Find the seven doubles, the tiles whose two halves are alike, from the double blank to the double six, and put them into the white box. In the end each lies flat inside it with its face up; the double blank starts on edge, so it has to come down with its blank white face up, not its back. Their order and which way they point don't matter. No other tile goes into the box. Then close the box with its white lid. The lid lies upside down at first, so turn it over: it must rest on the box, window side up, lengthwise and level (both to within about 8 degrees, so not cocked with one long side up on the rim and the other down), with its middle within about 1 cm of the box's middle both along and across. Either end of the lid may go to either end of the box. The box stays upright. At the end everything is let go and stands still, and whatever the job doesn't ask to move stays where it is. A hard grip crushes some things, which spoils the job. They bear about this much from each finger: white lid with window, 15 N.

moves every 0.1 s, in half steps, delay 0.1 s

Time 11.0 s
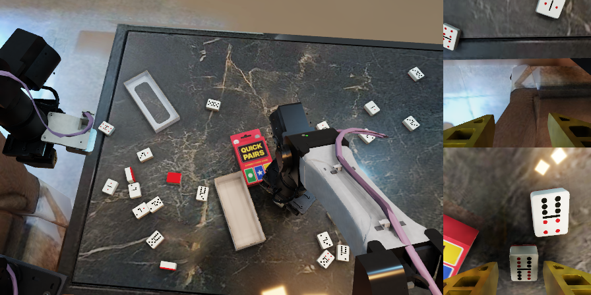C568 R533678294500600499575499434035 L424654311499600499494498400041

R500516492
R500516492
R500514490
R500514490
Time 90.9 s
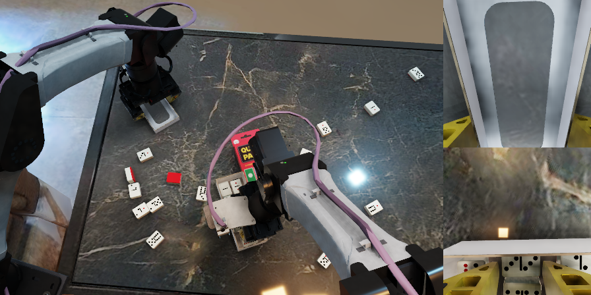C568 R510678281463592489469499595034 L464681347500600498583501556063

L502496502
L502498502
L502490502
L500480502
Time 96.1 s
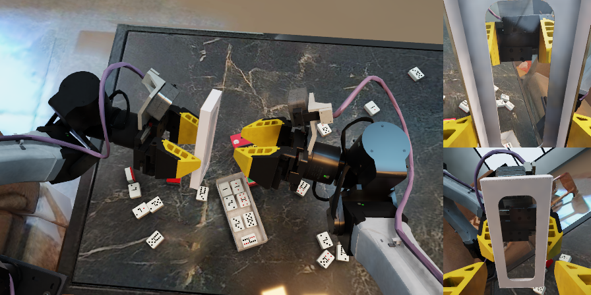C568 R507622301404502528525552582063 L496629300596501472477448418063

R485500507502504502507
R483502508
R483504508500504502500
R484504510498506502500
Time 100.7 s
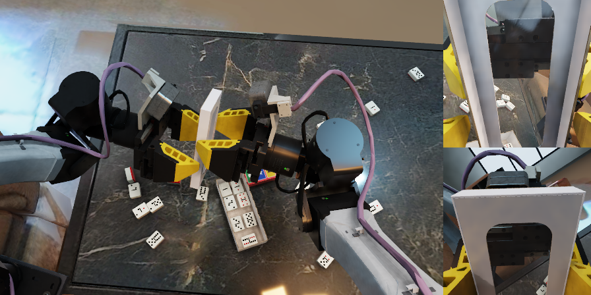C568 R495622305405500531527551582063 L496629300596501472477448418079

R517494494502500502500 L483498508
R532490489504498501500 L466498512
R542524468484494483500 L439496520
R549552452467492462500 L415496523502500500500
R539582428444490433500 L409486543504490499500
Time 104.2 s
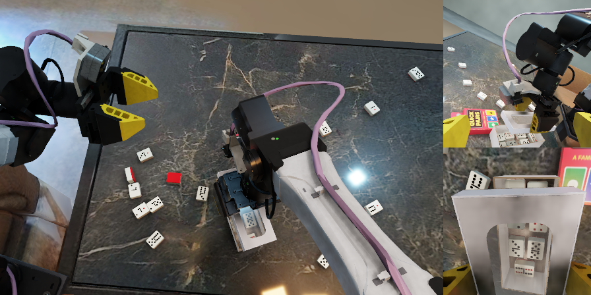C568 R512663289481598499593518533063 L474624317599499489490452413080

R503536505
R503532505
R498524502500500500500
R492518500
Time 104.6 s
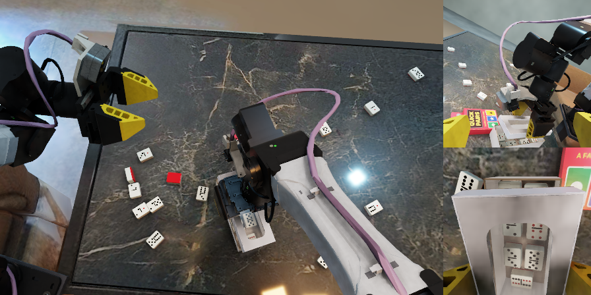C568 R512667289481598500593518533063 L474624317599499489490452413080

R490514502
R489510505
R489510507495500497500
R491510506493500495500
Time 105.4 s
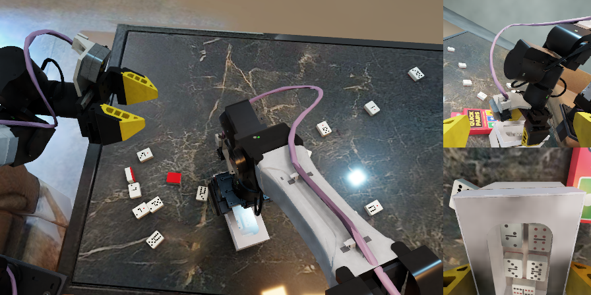C568 R509670290486599495594514532063 L474624317599499489490452413080

R500510500503502477500
R500508502505504476500
R507512503507504478500
R513516501508504480500
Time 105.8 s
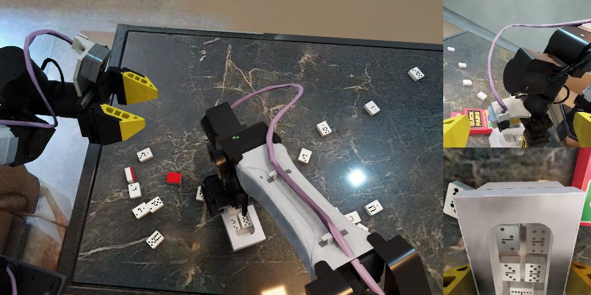C568 R508671290496600496595505532063 L474624317599499489490452413080

R518518500505504487500
R522520497503504493500
R522518497
R518514496
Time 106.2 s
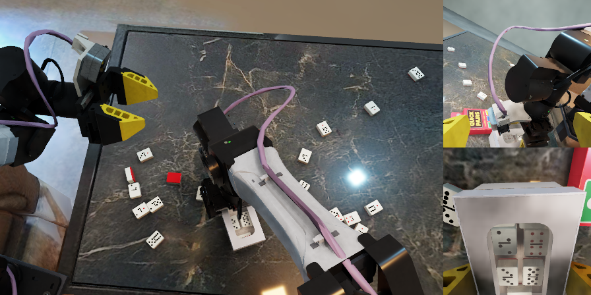C568 R508673290501600498595499532063 L474624317599499489490452413080

R514508497
R514508497
R514508497
R512506497
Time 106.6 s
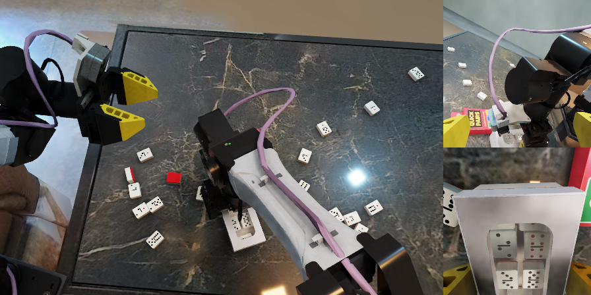C568 R508674290502600498595499532063 L474624317599499489490452413080

R512504497
R512502497
R512502497
R509502496
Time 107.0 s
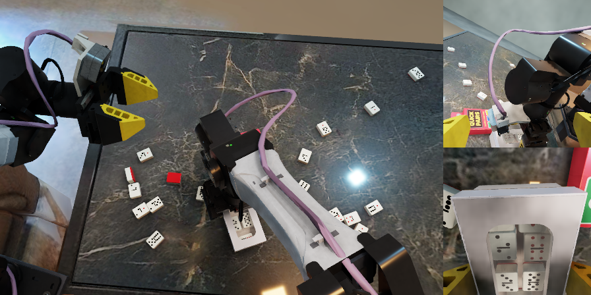C568 R509674290502600499595499531063 L474624317599499489490452413080

R505502497
R503502497
hold
hold
R502500498498498498518
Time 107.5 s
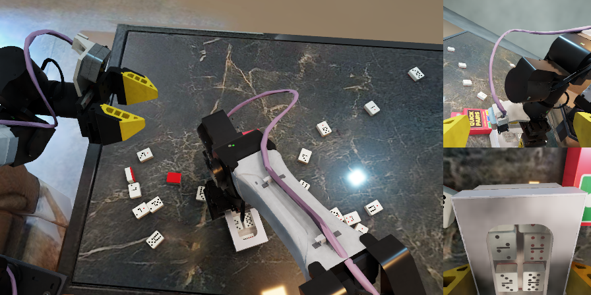C568 R510674290502600499595498531063 L474624317599499489490452413080

R502500498498498498518
R498498500498498500511
R491496504
R491486504
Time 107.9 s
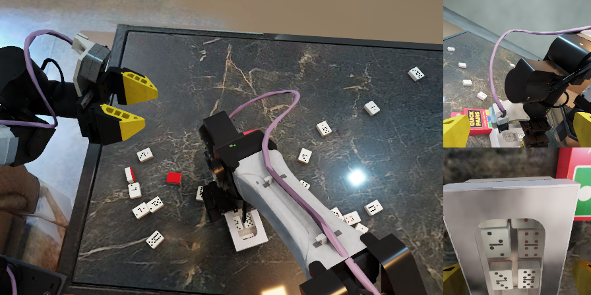C568 R511674289504600498595497531080 L474624317599499489490452413080

R491476504
R492450502498498502500
R492426500
R494408499500500502500
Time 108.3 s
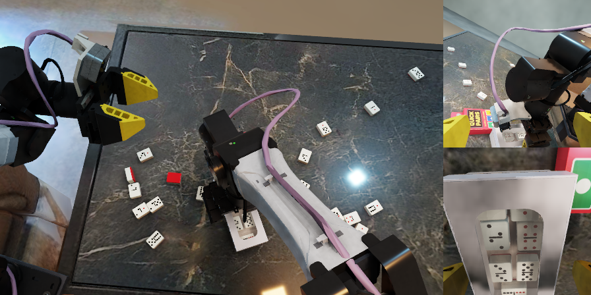C568 R512672289505600496595496531080 L474624317599499489490452413080

R495400495
R494414499
R491432506505500505500
R493456504505500505500
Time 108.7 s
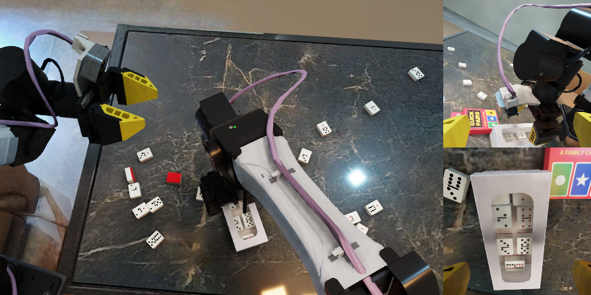C568 R511661290505600496595496531080 L474624317599499489490452413080

R492470502505500505500
R492474502505500505500
R491474504508500507500
R491474506508500507500
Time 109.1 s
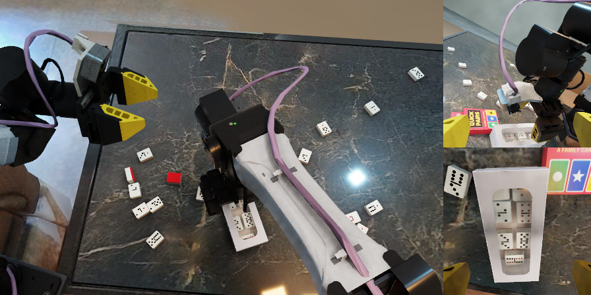C568 R511660289506600495595496531080 L474624317599499489490452413080

R489474507508500507500
R491476506508500507500
R491484506505500505500
R495492503
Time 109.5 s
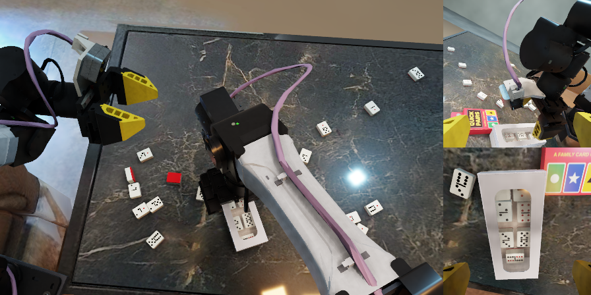C568 R511657290504600497595497531080 L474624317599499489490452413080

R495498503
hold
hold
hold
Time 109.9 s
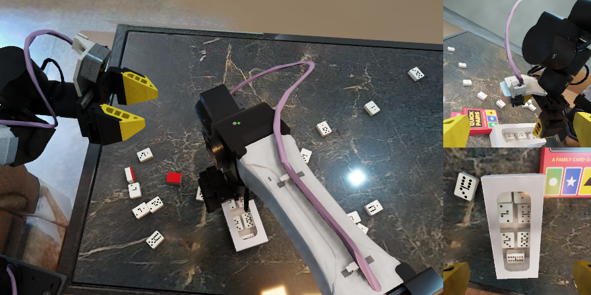C568 R511656290504600499595497531080 L474624317599499489490452413080

R500504498
hold
R500504500
R502504500
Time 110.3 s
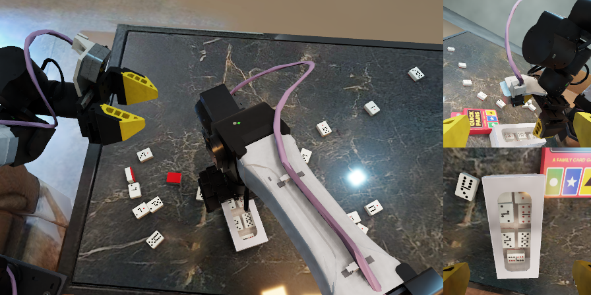C568 R511656290503600499595497531080 L474624317599499489490452413080

hold
hold
hold
hold
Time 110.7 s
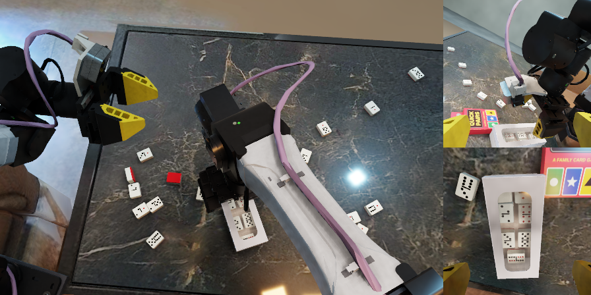C568 R511656290503600499595497531080 L474624317599499489490452413080

hold
hold
hold
hold
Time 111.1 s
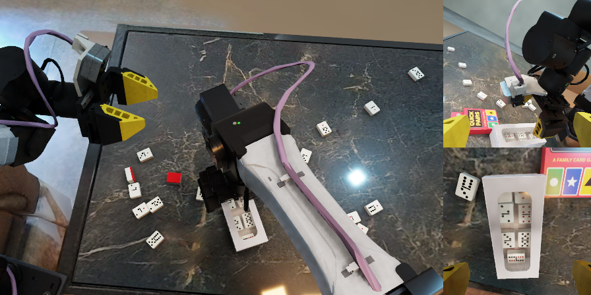C568 R511656290503600499595497531080 L474624317599499489490452413080

done
